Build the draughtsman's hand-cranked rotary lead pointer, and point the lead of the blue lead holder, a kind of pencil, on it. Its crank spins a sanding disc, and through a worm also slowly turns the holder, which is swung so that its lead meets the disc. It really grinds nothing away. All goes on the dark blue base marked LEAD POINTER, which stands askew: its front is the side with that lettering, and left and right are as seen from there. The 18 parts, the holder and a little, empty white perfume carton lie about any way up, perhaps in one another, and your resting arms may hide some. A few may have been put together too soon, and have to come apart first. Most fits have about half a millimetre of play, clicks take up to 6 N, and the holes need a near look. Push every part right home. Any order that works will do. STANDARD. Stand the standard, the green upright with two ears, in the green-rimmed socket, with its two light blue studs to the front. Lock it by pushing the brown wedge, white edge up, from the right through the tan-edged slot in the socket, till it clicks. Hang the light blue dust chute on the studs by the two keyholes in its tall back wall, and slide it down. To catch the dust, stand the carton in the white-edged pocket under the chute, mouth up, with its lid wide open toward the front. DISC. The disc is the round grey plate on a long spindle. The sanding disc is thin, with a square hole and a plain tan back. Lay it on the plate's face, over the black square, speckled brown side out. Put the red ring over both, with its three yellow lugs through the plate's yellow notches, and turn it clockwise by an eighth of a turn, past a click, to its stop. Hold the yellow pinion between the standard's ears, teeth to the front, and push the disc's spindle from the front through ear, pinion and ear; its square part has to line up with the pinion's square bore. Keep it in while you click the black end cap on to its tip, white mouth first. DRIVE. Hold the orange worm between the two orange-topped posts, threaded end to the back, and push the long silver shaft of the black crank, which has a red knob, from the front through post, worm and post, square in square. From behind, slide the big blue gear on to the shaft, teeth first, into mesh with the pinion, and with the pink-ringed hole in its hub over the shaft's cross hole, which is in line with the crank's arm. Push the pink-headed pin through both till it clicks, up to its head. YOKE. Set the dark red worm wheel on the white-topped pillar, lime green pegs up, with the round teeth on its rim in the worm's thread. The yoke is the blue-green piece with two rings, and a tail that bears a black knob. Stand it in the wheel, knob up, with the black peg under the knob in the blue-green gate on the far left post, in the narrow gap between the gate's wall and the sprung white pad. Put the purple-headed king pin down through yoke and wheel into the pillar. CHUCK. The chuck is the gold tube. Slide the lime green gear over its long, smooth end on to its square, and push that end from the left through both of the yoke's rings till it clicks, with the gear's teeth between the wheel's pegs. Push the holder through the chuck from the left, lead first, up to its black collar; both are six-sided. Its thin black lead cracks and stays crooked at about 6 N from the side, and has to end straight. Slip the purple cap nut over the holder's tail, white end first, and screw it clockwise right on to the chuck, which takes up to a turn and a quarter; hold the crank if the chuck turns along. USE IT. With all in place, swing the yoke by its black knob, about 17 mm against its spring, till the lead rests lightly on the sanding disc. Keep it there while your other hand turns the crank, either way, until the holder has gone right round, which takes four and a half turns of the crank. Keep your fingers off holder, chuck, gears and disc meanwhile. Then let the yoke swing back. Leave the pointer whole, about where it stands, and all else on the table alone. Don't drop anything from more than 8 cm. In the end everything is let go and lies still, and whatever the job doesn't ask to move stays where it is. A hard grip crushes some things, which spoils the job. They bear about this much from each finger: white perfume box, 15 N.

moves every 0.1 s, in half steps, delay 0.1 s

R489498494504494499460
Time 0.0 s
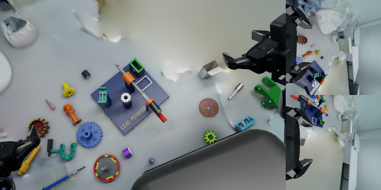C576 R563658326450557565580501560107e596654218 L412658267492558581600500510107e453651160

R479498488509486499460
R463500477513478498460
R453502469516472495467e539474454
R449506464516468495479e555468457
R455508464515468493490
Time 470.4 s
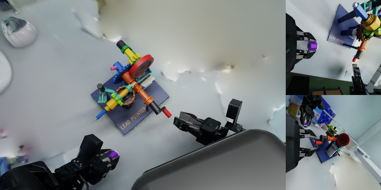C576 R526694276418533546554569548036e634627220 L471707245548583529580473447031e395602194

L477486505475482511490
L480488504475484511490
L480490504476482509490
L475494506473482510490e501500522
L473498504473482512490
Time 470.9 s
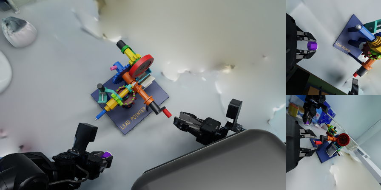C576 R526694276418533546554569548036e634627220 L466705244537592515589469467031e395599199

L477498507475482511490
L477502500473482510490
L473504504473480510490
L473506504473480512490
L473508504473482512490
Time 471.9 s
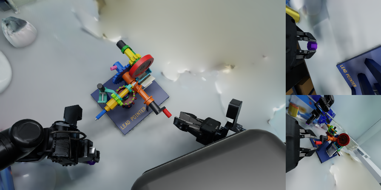C576 R526694276418533546554569548036e634627220 L453709242520594473597484518031e400602217

L473528493471480511490
L472530495471482511490
L484518497483490507490
L491518497492496504490
L495522496493496502490
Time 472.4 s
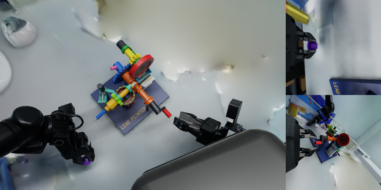C576 R526694276418533546554569548036e634627220 L449714242518589459595495531031e405606224

L495522496493496502490
L495518496495496502490e508520503
L498514495495496502490
L501512496
L500512500496498501490
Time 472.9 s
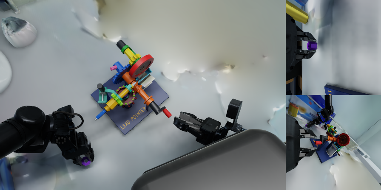C576 R526694276418533546554569548036e634627220 L447719241518588455594499535031e407610226

L498510499
L498512499497498501490
L499508497
L501504496
hold
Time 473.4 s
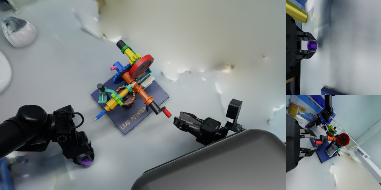C576 R526694276418533546554569548036e634627220 L447720241518587454593500536031e409611228

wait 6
L499502502
L499504504498500499490
L499506502
L499510502
L500510500
L500510500
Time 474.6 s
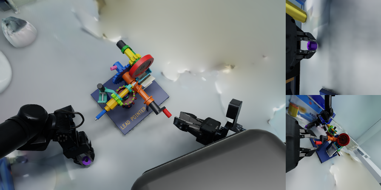C576 R526694276418533546554569548036e634627220 L447722241518586453593500536031e410612228

L500510500
L500510500
L500506500
hold
hold
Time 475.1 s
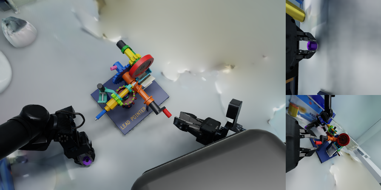C576 R526694276418533546554569548036e634627220 L447724241518586453593500536031e411614229

hold
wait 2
L500500500500500500516
L500500500500500500516
L500500500500500500513
hold
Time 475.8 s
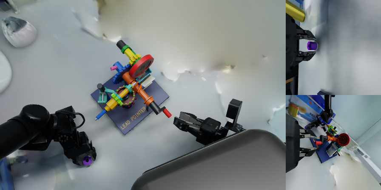C576 R526694276418533546554569548036e634627220 L447724241518586453593500536043e410614229

hold
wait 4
L500502500513500505500
L500502500528500510500
L505494498533498509500
L507492498533500509500
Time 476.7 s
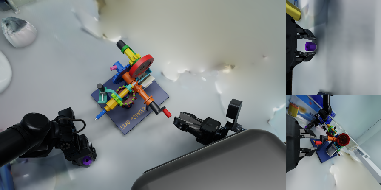C576 R526694276418533546554569548036e634627220 L446725241513593465593501536045e406611223

L505494498532500511500
L508496496532498511500
L507496492533498509500
L508496490531500508500
L506498487515500505500
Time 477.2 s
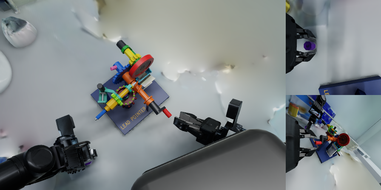C576 R526694276418533546554569548036e634627220 L446725243502600496593499536045e399609208

L506500487
hold
hold
L500498500500498500462
L500498500500498500462
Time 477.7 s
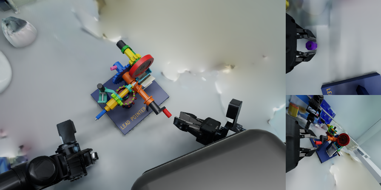C576 R526694276418533546554569548036e634627220 L447725242501600500593499536040e399609205

L501500498500500500474
L500500500500500500478
L500500500500500500478
L500500500500500500478
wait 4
L500478500
L499456502501500498490
L503450516510496484490
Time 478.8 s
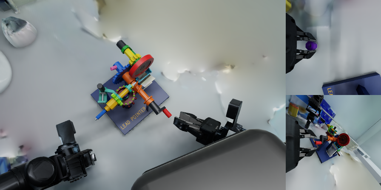C576 R526694276418533546554569548036e634627220 L447722241501600499593499536031e398607203

L504452525518492472490
L500460523520492471490
L499466523520492471490
L501470522520492471490
L499470521520492471490
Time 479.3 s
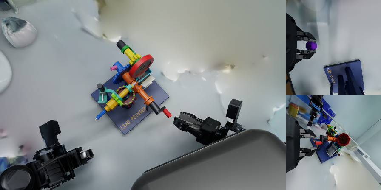C576 R526694276418533546554569548036e634627220 L449712246526595515587470539031e395600192

L499470521519492470490
L497472522519492470490
L497474522520492471490
L497474520520492473490
L498476518518492472490
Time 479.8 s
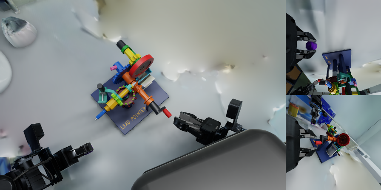C576 R526694276418533546554569548036e634627220 L451703252550580535571440536031e394597184

L500476519519492470490
L498476518519492470490
L498476518518492472490
L498478518518492472490
L502478518517492470490
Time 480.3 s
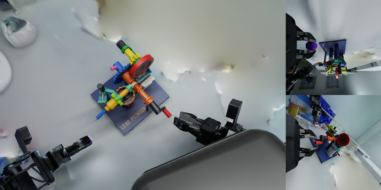C576 R526694276418533546554569548036e634627220 L452695258566555551549417526031e395598182

L503480516517492470490
L503478516519494470490
L506480515519494470490
L505480516517492470490
L507480517517494470490e508532513
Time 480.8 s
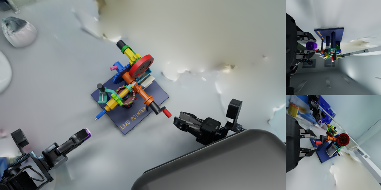C576 R526694276418533546554569548036e634627220 L453686263574521564518402511031e396603186

L507478517519494470490e509536516
L513486519512494479490
L516498516506498489490
L514494515504500493490
L510496514504498495490
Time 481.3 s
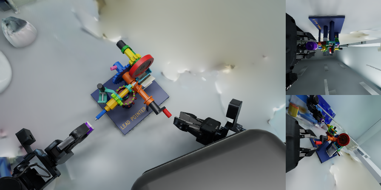C576 R526694276418533546554569548036e634627220 L455683268573502568501400501031e397608190

L507496511
L508498509501500496490
L507496511503500497490
L509496510504500495490
L508496509
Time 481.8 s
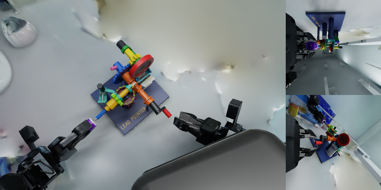C576 R526694276418533546554569548036e634627220 L457682270573498568499400499031e398610191

L504500506
L501500504
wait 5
R496500501
R492502504
R490504505
R492504506
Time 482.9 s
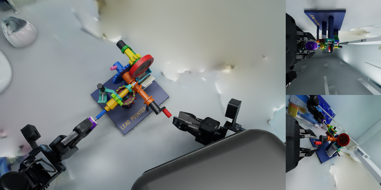C576 R525694276418533546554569548036e634628220 L458681271573497568497400499031e398610192

R492504504
R492504504
R490506503
R490504503
R492504504
